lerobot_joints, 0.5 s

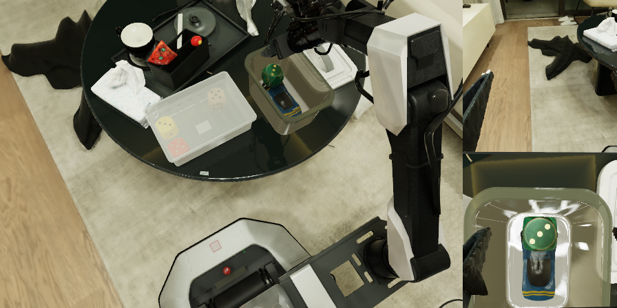R joints -7 136 -110 28 5 -6, 551 -388 175, 58 2 -81, 2 -100 -1, 100. L joints 2 1 0 -1 -1 0, 123 328 265, 100 1 -2, 1 -100 -3, 101. Camera 162 -23 742, 32 -18 -93, -49 -87 0
{"right_j1.pos": -7.3, "right_j2.pos": 136.1, "right_j3.pos": -110.0, "right_j4.pos": 27.9, "right_j5.pos": 5.3, "right_j6.pos": -6.3, "right_grip.pos": 99, "left_j1.pos": 1.7, "left_j2.pos": 0.9, "left_j3.pos": 0.3, "left_j4.pos": -1.2, "left_j5.pos": -0.6, "left_j6.pos": 0.4, "left_grip.pos": 100}

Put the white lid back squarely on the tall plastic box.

{"right_j1.pos": -29.1, "right_j2.pos": 132.1, "right_j3.pos": -95.6, "right_j4.pos": 6.9, "right_j5.pos": 20.3, "right_j6.pos": -18.5, "right_grip.pos": 100, "left_j1.pos": 1.7, "left_j2.pos": 0.9, "left_j3.pos": 0.3, "left_j4.pos": -1.2, "left_j5.pos": -0.6, "left_j6.pos": 0.4, "left_grip.pos": 100}
